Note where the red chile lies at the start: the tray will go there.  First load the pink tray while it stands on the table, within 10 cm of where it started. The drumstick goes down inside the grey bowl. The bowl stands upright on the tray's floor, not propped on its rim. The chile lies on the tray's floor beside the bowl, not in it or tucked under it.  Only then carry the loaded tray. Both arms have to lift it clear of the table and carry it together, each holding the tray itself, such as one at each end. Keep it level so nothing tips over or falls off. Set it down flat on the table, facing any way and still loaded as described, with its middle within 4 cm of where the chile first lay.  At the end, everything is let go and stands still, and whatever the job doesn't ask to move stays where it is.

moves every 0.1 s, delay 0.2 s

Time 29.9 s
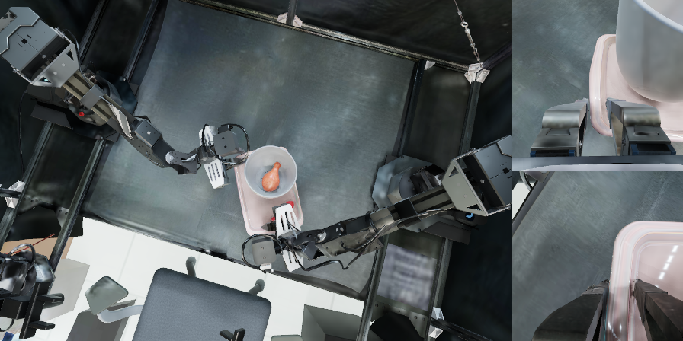C579 R513721252446584510479476595014 L502718302574565516475504597018

R550501472 L560488473500505497490
R547501469501502499490 L556487471500504497490
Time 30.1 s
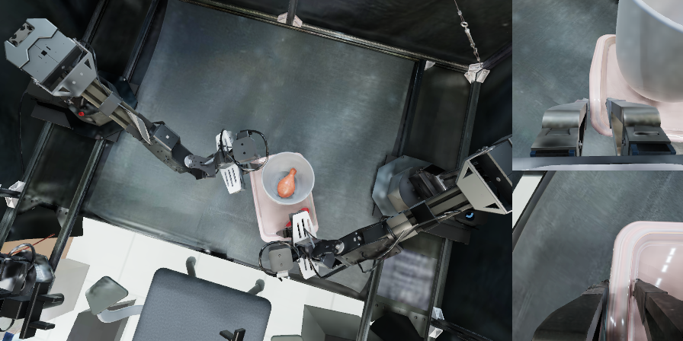C579 R522720247447584511482476595014 L512718297575564515478504597018

R545502468501502499490 L553487471501503497490
R542502465 L551486469501503497490
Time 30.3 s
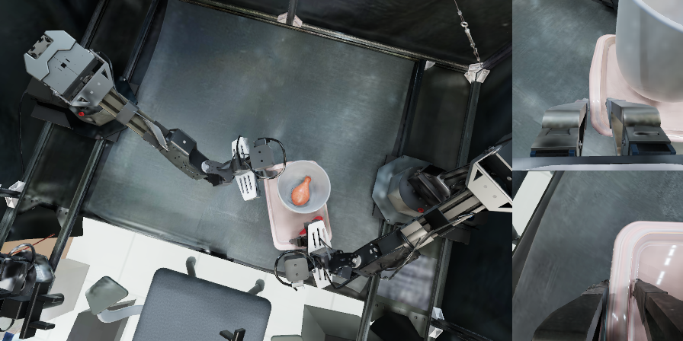C579 R530720242447584512484477596014 L521718292575564513480504598018

R539501462501501500490 L550485468500503497490
R535505464501502501490 L546489471500504498490
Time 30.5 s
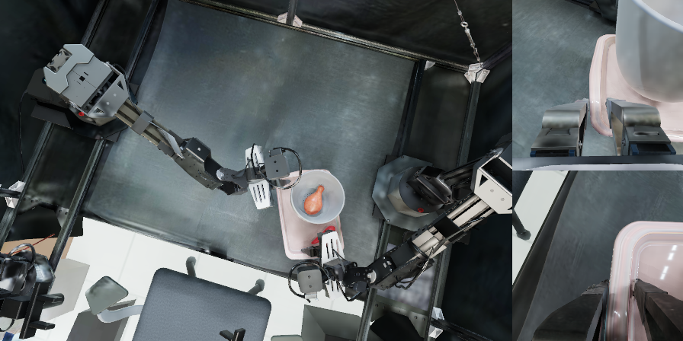C579 R537720236448584513486477596014 L529718287576564512482504598018

R532509465501502501490 L543492472500504497490
R526519476 L533499480500503497490
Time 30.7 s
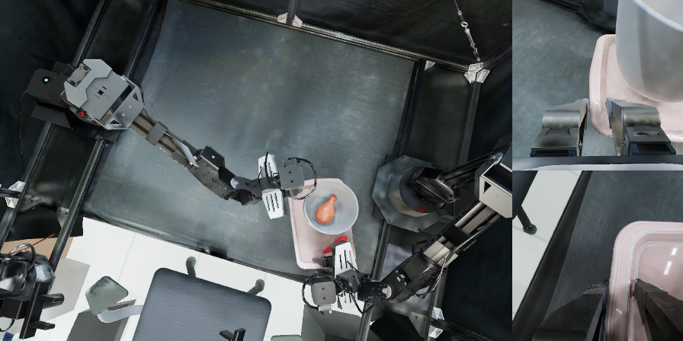C579 R543721230448584514488477596014 L537718281576565510484504599018

R520525483 L525504486500501497490
R512531492502498499490 L515512494
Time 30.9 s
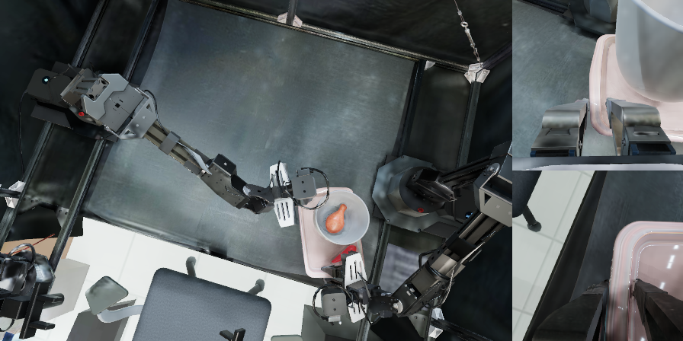C579 R548723225448584515489476597014 L542720276576565509485504599018

R508536498502498499490 L509517500
R506536501502498499490 L506518503
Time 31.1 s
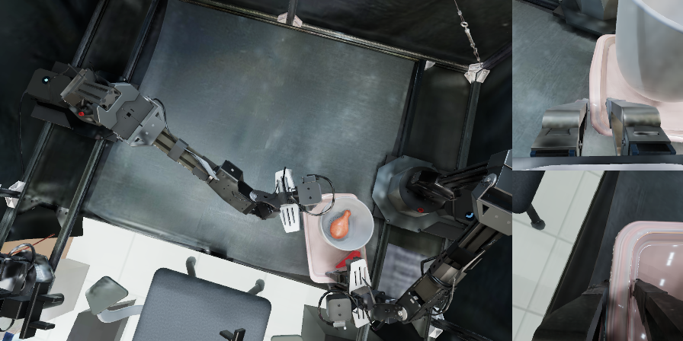C579 R550728223448584515490477597014 L544726274576565509485504599018

R505535502502498499490 L505518503501501498490
R505528502 L506512504
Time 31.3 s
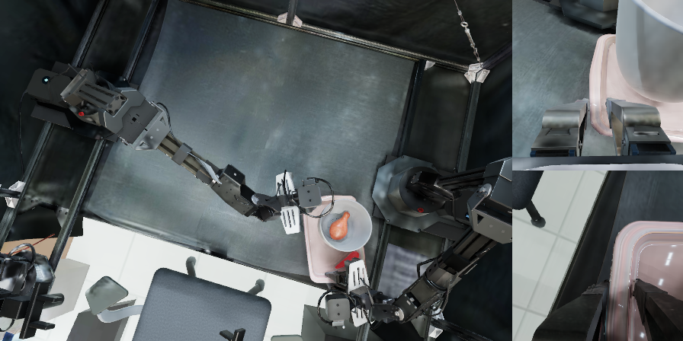C579 R550733223448584515490477597014 L544730274576565509485505599018

R505523502 L506506504
R503514501501498500490 L504503503502501498490
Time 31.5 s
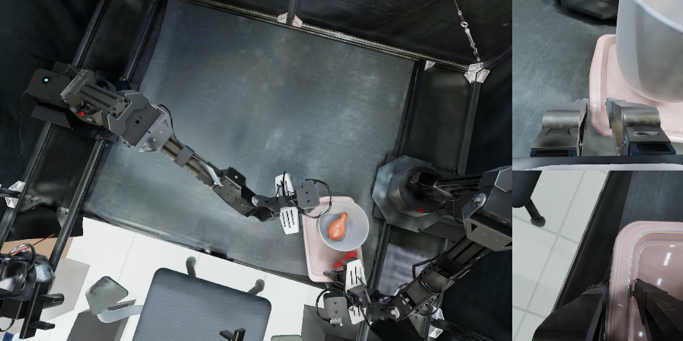C579 R550737223448584515489477597014 L544735274576565509485504599018

R501506501500499500490 L501503501502502499490
R502504502 L502498501502502499490
